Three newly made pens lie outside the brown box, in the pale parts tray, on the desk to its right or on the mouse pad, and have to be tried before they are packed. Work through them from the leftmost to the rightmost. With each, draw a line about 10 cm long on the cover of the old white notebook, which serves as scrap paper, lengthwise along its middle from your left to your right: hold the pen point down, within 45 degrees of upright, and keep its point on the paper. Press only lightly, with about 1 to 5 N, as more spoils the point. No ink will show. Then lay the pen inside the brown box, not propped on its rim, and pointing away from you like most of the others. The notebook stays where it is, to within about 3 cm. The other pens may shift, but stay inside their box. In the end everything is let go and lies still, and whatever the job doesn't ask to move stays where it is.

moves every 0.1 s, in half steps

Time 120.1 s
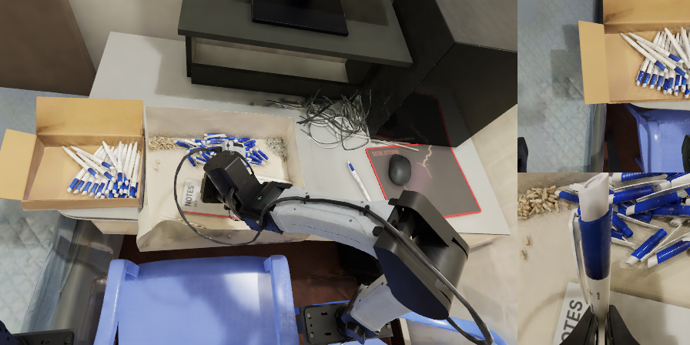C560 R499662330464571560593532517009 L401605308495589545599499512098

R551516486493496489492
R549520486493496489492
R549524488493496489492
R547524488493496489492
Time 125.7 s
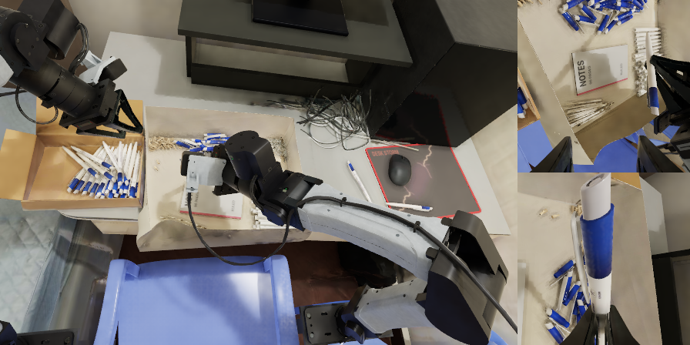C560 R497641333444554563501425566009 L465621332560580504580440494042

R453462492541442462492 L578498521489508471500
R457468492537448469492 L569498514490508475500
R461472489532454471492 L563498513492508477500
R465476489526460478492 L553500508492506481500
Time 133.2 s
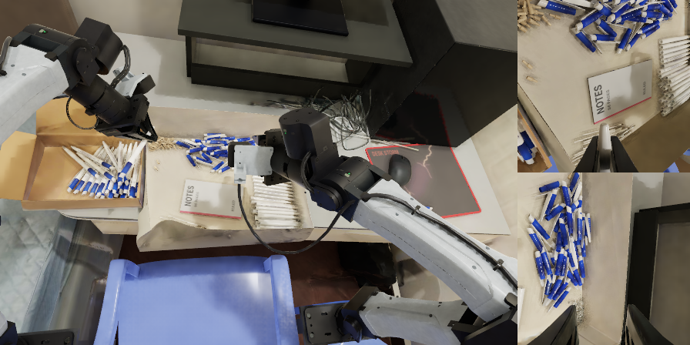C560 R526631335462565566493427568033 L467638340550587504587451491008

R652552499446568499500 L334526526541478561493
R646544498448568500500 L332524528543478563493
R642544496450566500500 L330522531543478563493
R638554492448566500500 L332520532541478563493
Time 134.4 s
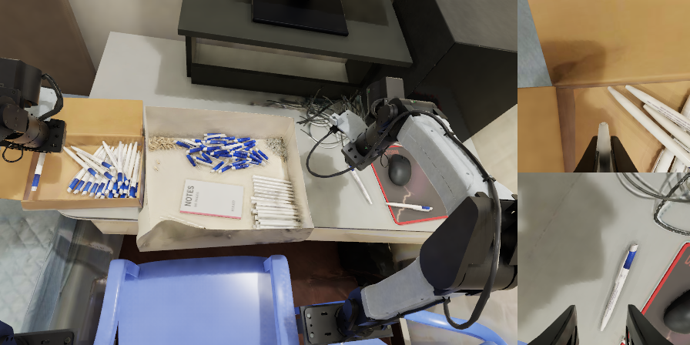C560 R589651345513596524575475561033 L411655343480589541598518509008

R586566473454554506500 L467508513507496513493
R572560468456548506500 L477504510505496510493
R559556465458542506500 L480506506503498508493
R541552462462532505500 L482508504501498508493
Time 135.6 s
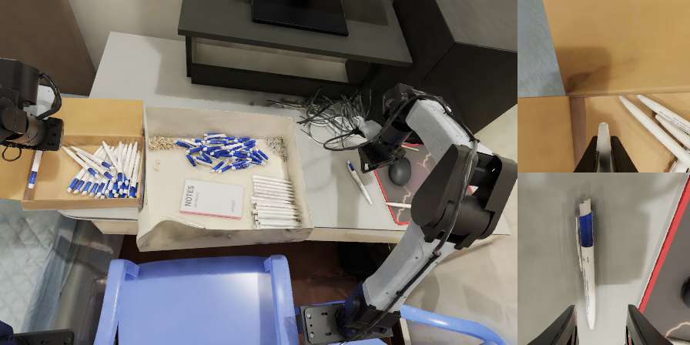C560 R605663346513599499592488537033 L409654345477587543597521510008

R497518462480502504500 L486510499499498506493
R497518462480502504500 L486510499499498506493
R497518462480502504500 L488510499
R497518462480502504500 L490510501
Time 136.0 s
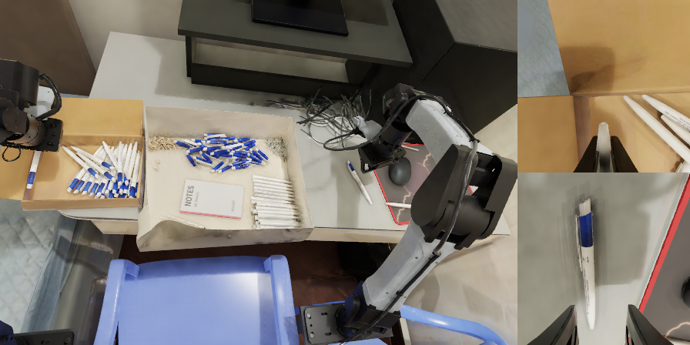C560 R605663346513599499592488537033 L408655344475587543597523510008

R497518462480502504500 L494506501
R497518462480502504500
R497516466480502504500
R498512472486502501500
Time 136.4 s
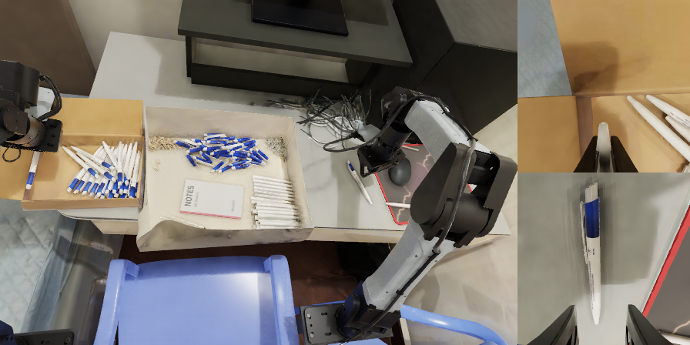C560 R605664343512599493592491537033 L408656345474587542597523510008

R496506482490502501500
R499500488
R499500490
R499500492
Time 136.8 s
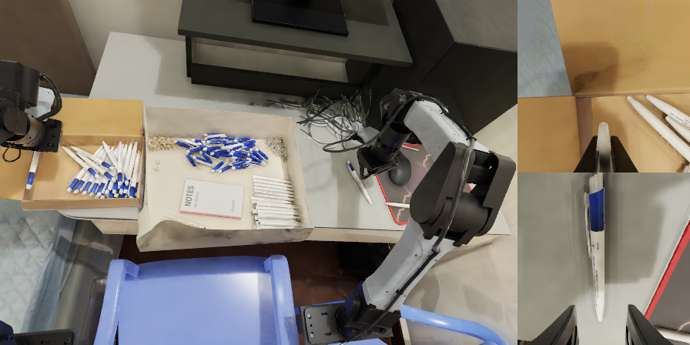C560 R605665342512599491593493537033 L408656345474587542597523510008

R499500494
R499500494
R499500494
R500500496
R500500496
R500500496
R500500496
R500500496
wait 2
R500506496496500500500 L498506498496498498493
R502510496492500501500 L496512494490498499493
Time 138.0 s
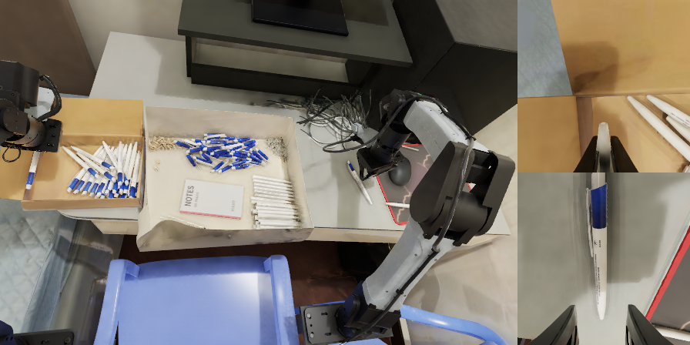C560 R604665341511599489593493537033 L407656344474587542597523510008

R503524494484500503500 L491528489480496498493
R505534492480502504500 L489536485472496498493
R505538490480502504500 L489538489474496498493
R503536488484500503500 L493538489478498498493
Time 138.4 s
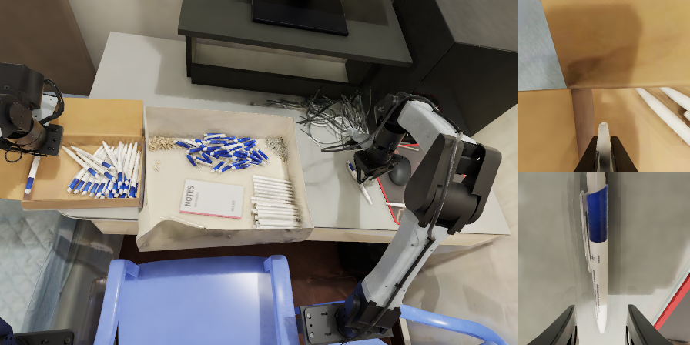C560 R605671341509598480593498536033 L405663343474592530597524509008

R501526490492500501500 L497536490486498499493
R501522494 L500532496492500499493
R502520496 L502528500
R500526496 L502532502
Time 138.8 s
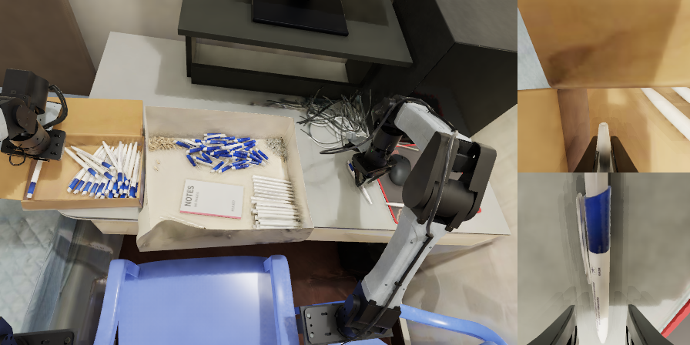C560 R605674340509597479593499536033 L405668342474593527597525509008

R500526496 L502532500
R500526496 L502532500
R500522496 L502524500
R500518496 L502520500
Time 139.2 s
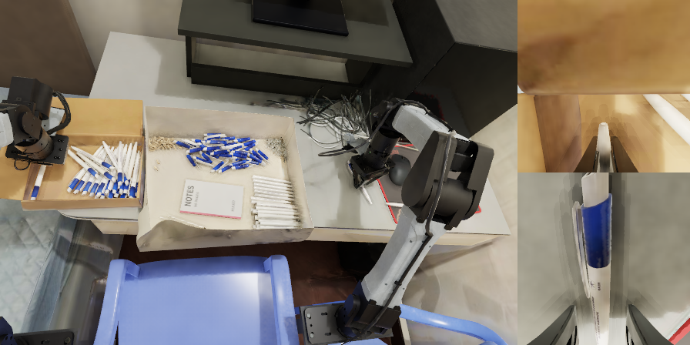C560 R605676341509597478593499536033 L405672342474593526597525509008

R500514496 L502514500
R500512496 L502512500
R499510494498500500467 L502510500
R499510494498500500467 L504508498
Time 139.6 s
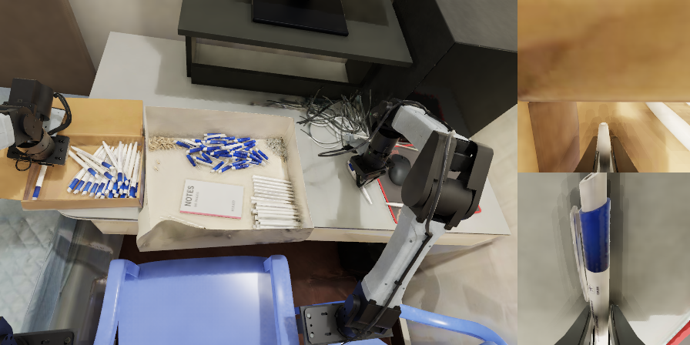C560 R605676341509597479593499536011 L405673342474593527596525509008

R499510494498500500488 L504508496
R499510494498500500492 L504508496
R499510494498500500492 L504508496
R499510494498500500492 L504508496
R499496494500500500492 L504508496496500498514
R497482494504500500492 L504508496496500498511
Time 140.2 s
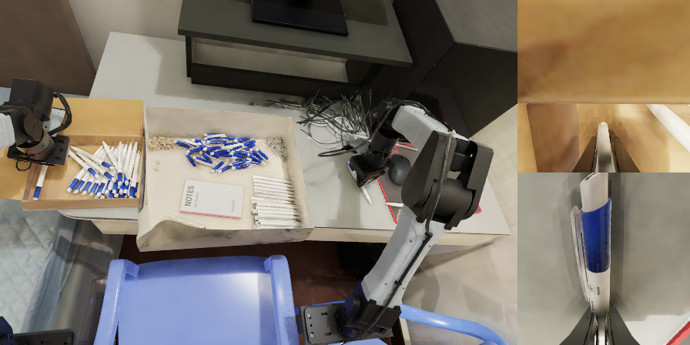C560 R605676341509597479593499536009 L405673342474593527597524509014

R479456494508500503492 L504498496498500496508
R463430493514500505492 L503490494
R429398494521498510492 L511466493499498488500
R397374495526498518492 L517444490498498482500
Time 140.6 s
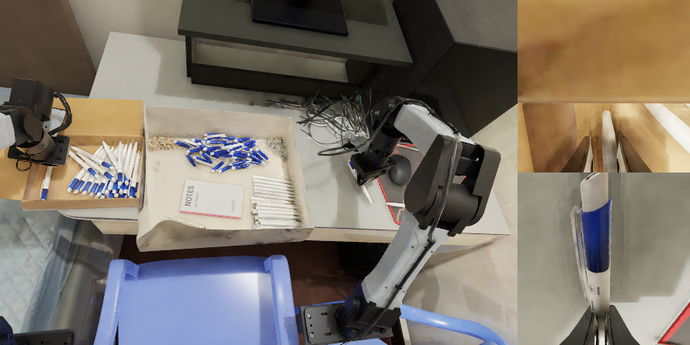C560 R601670340509598484593498536009 L405673342475593526597523509018

R369364491526498524492 L530408479500498474500
R356368484525498530492 L542374474505496467500
R354374480521500532492 L553356459509496467500
R352374481523502534492 L560358447507496469500
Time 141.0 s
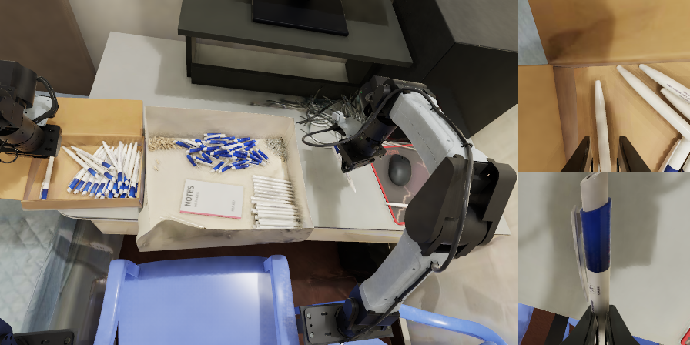C560 R580653339498600495592504540009 L409658339486595528599512510018

R346380485527502536492 L561384435502496474523
R340386484529504538492 L560406431498498478523
R332408484532502541492 L555426437497498484513
R326426487534502543492 L549436444497500488500
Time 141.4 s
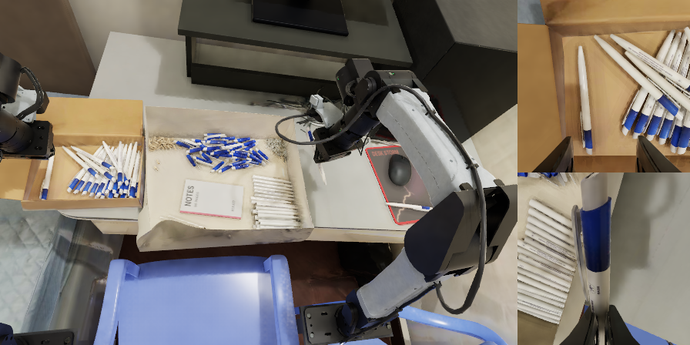C560 R556640336484598507590512542009 L415646330492596528599504512041

R321456495538502547492 L539448459499498490500
R321478499540502547492 L529456469501498492500
R322498509542504551492 L523462482503498494500
R321502519547504552492 L519466488503500494500
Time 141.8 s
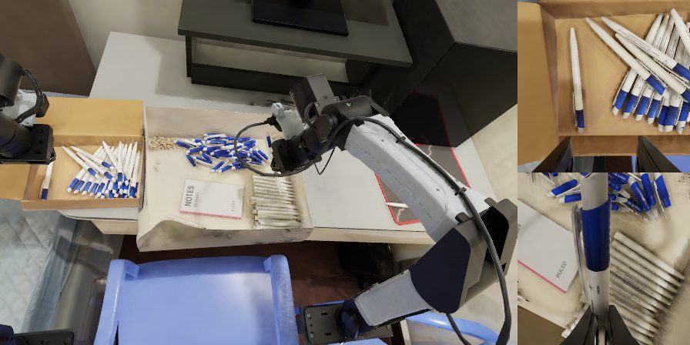C560 R531645330469594516586521546009 L417643326493596526599503513041

R322502529551504556492 L517468492504500496500
R322496535555504558492 L516468497506502496500
R335486540555504556492 L516468499506502496500
R345478543553506554492 L514470499506502496500
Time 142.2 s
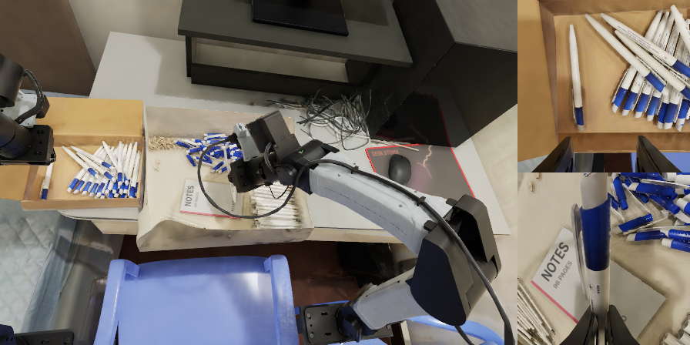C560 R508655327452583529581528552009 L418643326493597525599503513041

R363480544546506546492 L514468499506502496500
R381486538538506541492 L514470499506502496500
R408486532531504533492 L516470499506502496500
R428484528526504528492 L516470499506502496500
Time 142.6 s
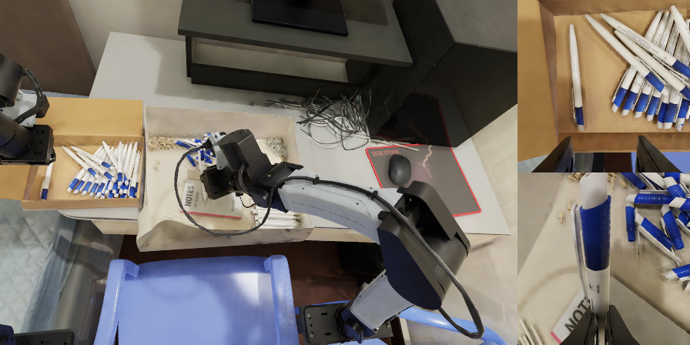C560 R494661329444573538578531554009 L418643326493597525599503513041

R450478524520504522492 L514470499506502496500
R462474521517502517492 L514470499506502496500
R471468519513500515492 L514470499508502495500
R475466514513500513492 L514470499508502495500
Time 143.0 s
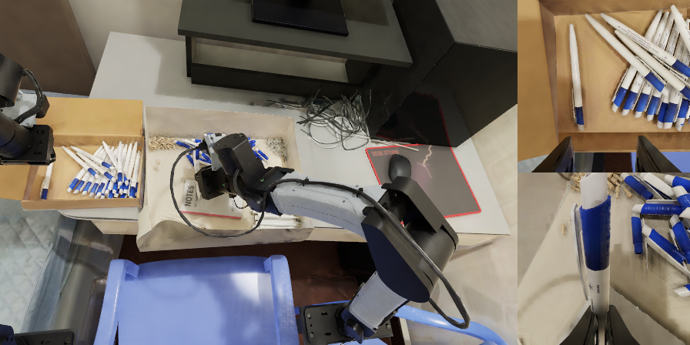C560 R491663331443571541578532554009 L418643326493597525599503513041

R477466512511500513492 L514470499506502496500
R479466510511500511492 L514470499506502496500
R479466510511498511492 L514470499506502496500
R479468510511498511492 L514470499506502496500
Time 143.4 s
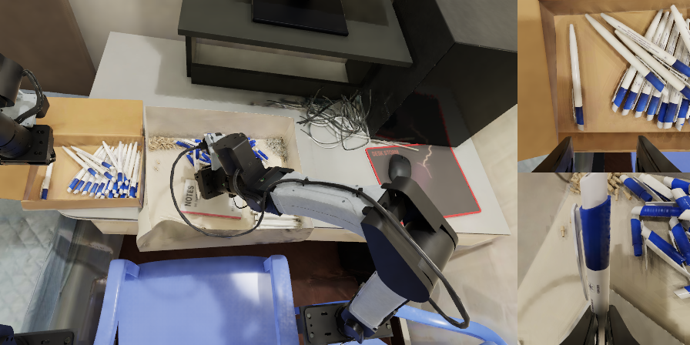C560 R491663331443570542578532553009 L418643326494597525599503513041

R479468508511498511492 L514470499508502495500
R479468508511498511492 L514474499506500496500
R479468508511498511492 L510482497
R479468508511498511492 L508488499
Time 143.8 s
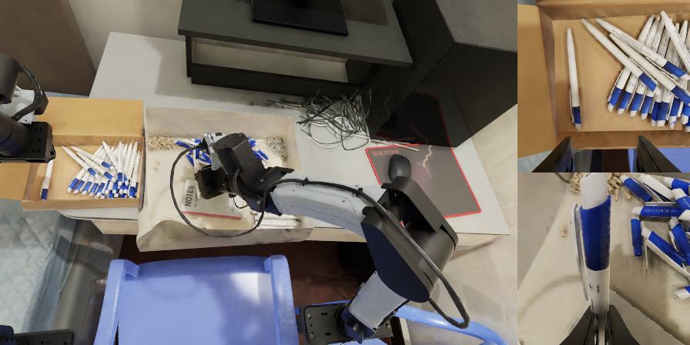C560 R491663331442570542578532553009 L419640326495596527599502513041

R479468508511498511492 L506492499
R481470508511498509492 L506492499
R487476507509498507492 L506492499
R492482505504500506492 L506492499
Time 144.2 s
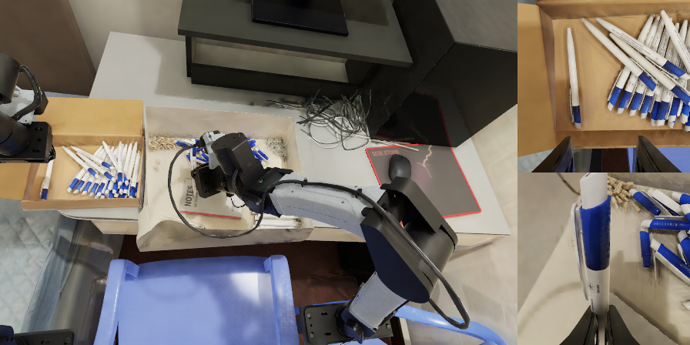C560 R489661332440567544577533555009 L419640326495596527599502513041

R496486504 L506494499
R496488504 L506492499
R498488502 L506492499
R498488502 L506492499
R498488502 L506492499
R498488502 L506492499
R498488502 L506492499
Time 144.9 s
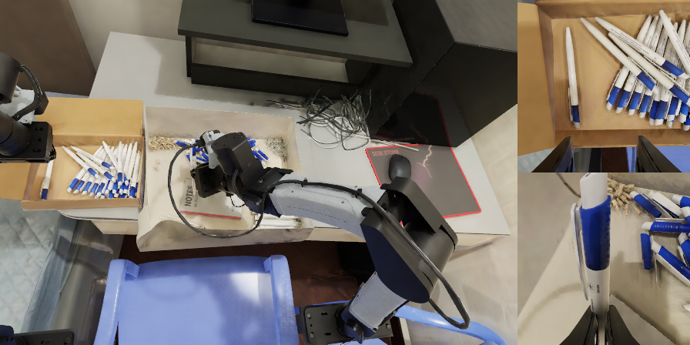C560 R488660332440566544577533555009 L419640326495596527599501513041

R498488502 L504494500
R498488502 L502496500
R498490502
R498490502
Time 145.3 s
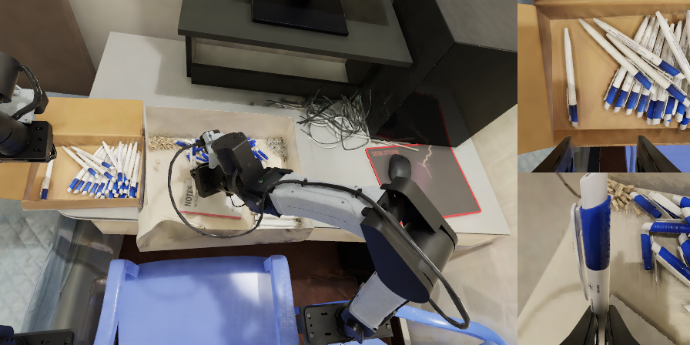C560 R488660332439566544577533555009 L420639326496596527599501513041

R498490502
R498490502
R498494502
R498498502
R498502502
R500508500
R500514500
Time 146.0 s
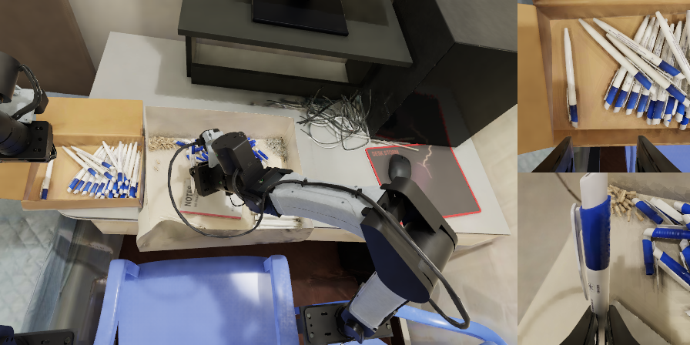C560 R488659332438565545576534555009 L420639326496596527599501513041

R502520498
R504524498
R504528498
R504532498
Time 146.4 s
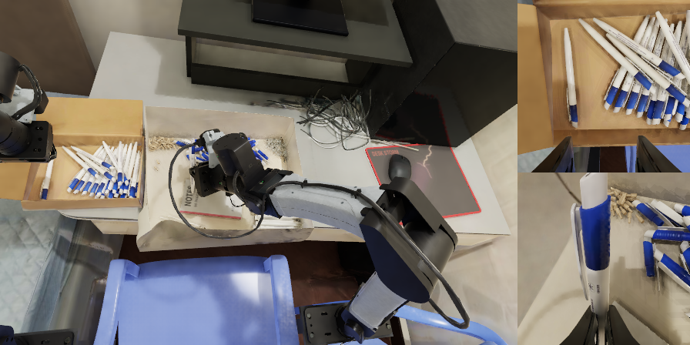C560 R488659333438563546576534556009 L420639326496596527599501513041

R504534498
R504536496497500494492
R506538496496500494492
R506536496496500494492
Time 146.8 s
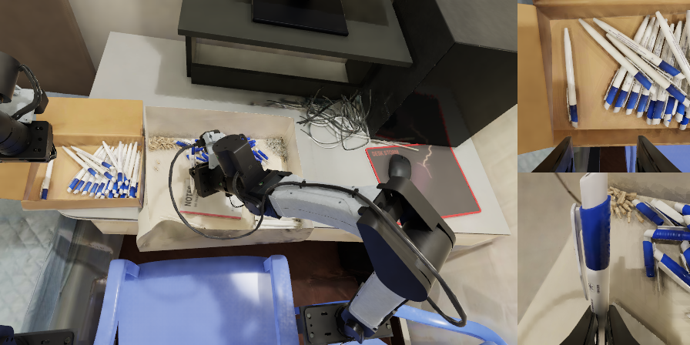C560 R487660333438563546576534556009 L420639326496596527599501513041

R504536496496498494492
R504536496496500494492
R506536496496500494492
R506536496497500494492
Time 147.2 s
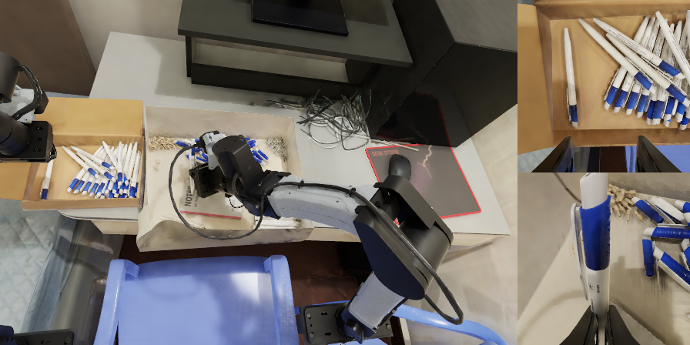C560 R487661333438563546576534556009 L420639326496596527599501513041

R506536496497500494492
R504536496496500494492
R504536496496498494492
R504536496496498494492
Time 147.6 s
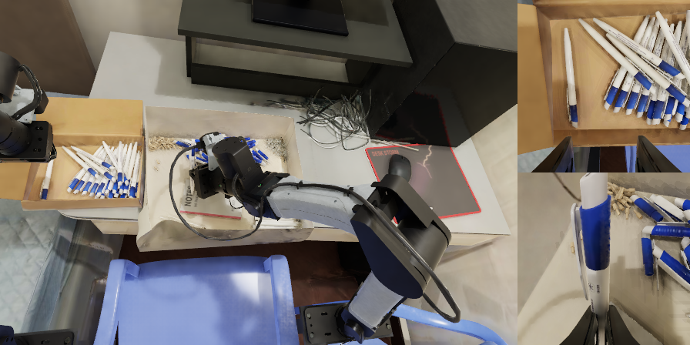C560 R487662333438563546576534556009 L420639326496596527599501513041

R500500500500500500492
R500500500
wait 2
R502508500
R504516500
R510524497
R517532492
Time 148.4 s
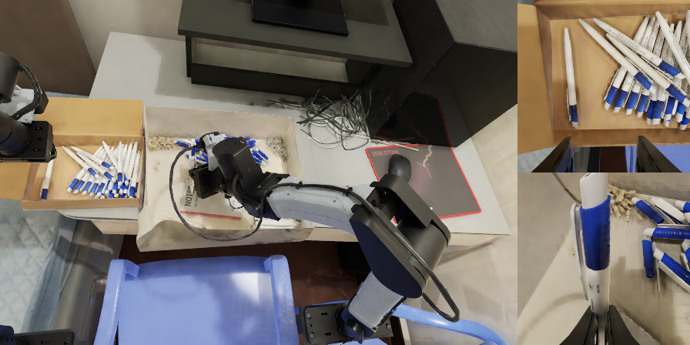C560 R487662333437562547575535556009 L420639326496596527599501513041

R525538490
R531540485
R536540481493498493492
R542542480491498491492
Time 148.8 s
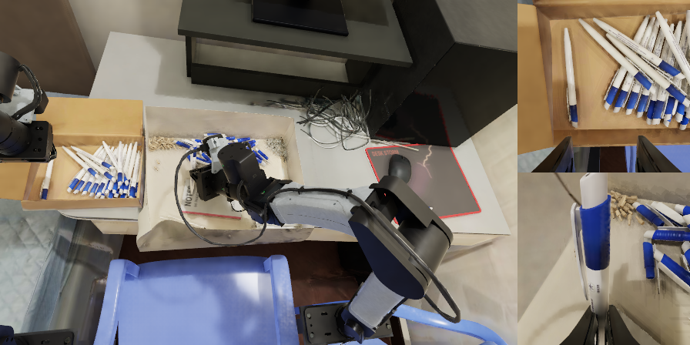C560 R488662333434557549574536557009 L420639326496596527599501513041

R548542480491498489492
R548542480491498487492
R548542478491498485492
R546542478491498485492
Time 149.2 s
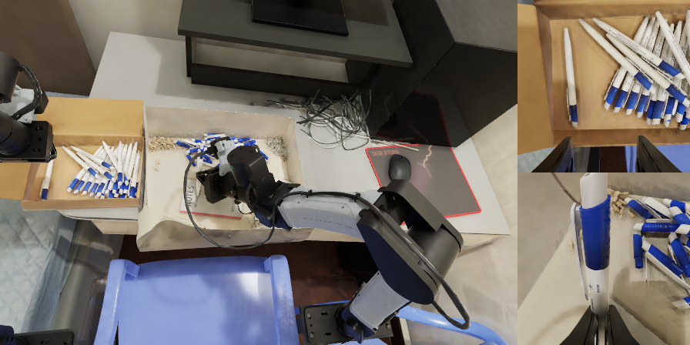C560 R492662332434557549573537557009 L420639326496596527599501513041

R548540480491498485492
R549542482491498485492
R549542484491498485492
R549542484491498487492
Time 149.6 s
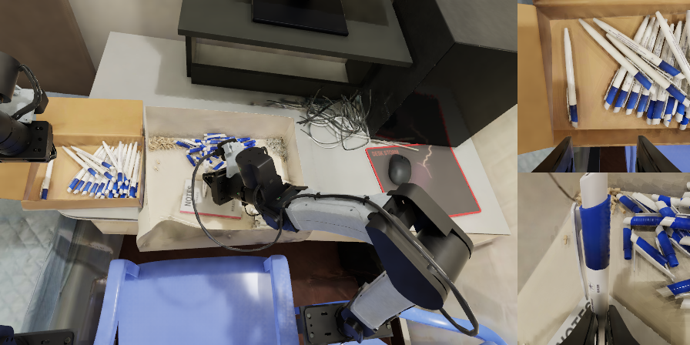C560 R496662331434557549573536557009 L420639326496596527599501513041

R549542484491498487492
R549542482489498485492
R549542482489498485492
R549542482489498485492
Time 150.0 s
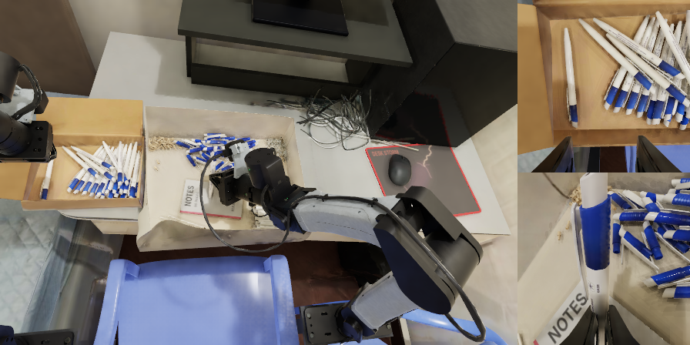C560 R500662331434557549573537557009 L420639326496596527599501513041

R548542480491498485492
R546542480491498487492
R546540480491498487492
R549542482489498487492
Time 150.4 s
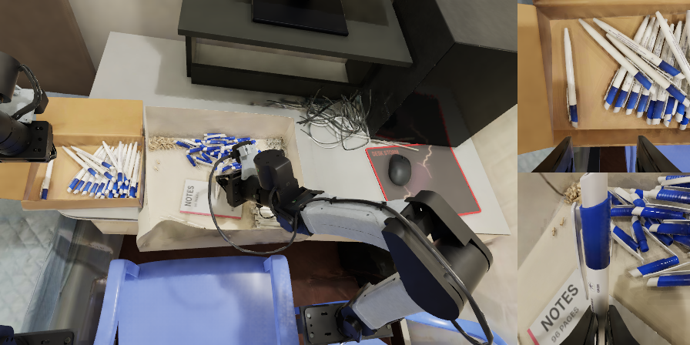C560 R504662330434556549573536557009 L420639326496596527599501513041

R549542482489498485492
R546542480489498485492
R546540480489498485492
R544542478489498487492
